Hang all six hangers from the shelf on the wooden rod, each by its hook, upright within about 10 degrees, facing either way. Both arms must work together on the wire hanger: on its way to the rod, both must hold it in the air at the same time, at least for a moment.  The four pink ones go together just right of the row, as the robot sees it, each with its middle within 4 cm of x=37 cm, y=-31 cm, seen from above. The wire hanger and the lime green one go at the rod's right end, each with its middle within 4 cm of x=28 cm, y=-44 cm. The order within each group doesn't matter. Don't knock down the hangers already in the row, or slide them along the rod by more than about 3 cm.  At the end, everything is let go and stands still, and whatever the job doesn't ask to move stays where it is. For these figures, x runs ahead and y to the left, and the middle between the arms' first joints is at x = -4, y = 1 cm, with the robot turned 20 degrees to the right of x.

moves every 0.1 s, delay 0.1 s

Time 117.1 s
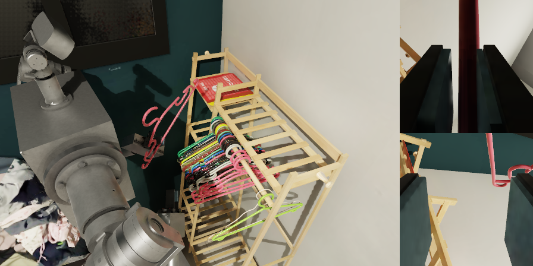C542 R472683382494449586474418450030e509672294 L464658416576442470435429474009e350682427

R473485531509496494500e480505531
R484491519506498496500e487502519
R494496507e494501508
R498499501
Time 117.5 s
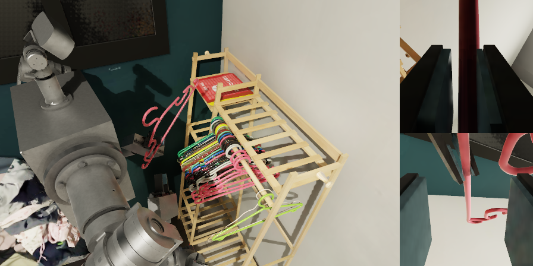C542 R463678394485440579470426439030e501674307 L464658416576442470435429474009e350682427

hold
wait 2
R496493512501499501500e497499509
R487479538504496502500e488496530
R479465554507495503500e480493544
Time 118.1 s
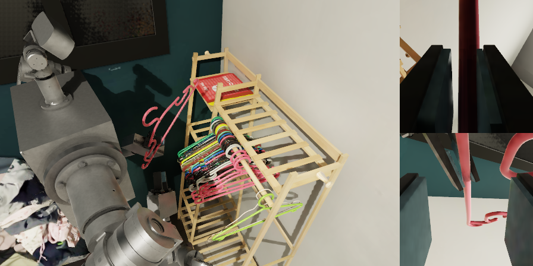C542 R461676398485439578472427438030e500674310 L464658416576442470435429474009e350682427

R482467545506496503500e483493537
R492484519502498501500e493496516
R498497503
hold
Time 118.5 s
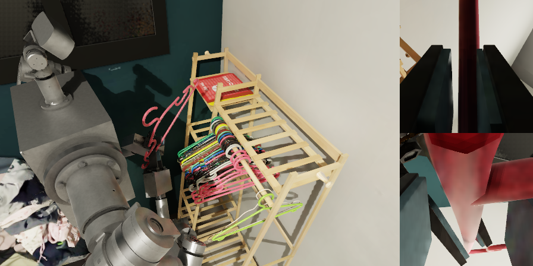C542 R456667412483435574477430432030e495672321 L464658416576442470435429474009e350682427

hold
hold
R500500500500500500470
R500500500500500500470
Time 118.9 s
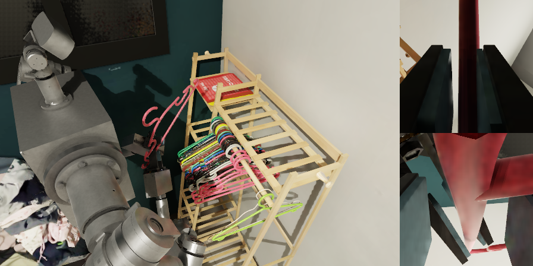C542 R456667412483435574477430433023e495672321 L464658416576442470435429474009e350682427

R500500500500500500486
R501500500500500500494
R500499500500500500494
R500500500500500500494
L500500500500500500534
L500500500500500500534
